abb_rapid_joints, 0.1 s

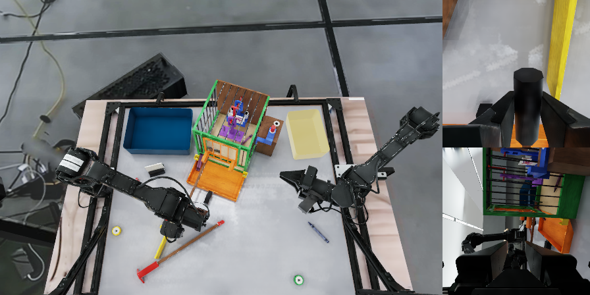R joints 40 45 13 18 64 -82, -11 -190 191, 43 89 -15, 1 -17 -98, 26. L joints -21 105 76 -61 -9 91, -93 137 71, 15 -7 -99, 37 93 0, 20. Camera -277 -1 1026, 40 1 -92, -1 -100 -1
T_ROB_R: MoveAbsJ [40.4,45.0,13.3,17.7,64.3,-81.5], vmax, fine, tool0;
T_ROB_R: g_MoveTo 25.8;
T_ROB_L: MoveAbsJ [-21.1,105.1,76.5,-61.3,-9.2,90.7], vmax, fine, tool0;
T_ROB_L: g_MoveTo 19.7;

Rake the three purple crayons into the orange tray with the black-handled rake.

T_ROB_R: g_MoveTo 26.3;
T_ROB_L: MoveAbsJ [-22.7,105.4,76.6,-61.5,-9.3,88.8], vmax, fine, tool0;
T_ROB_L: g_MoveTo 0.0;
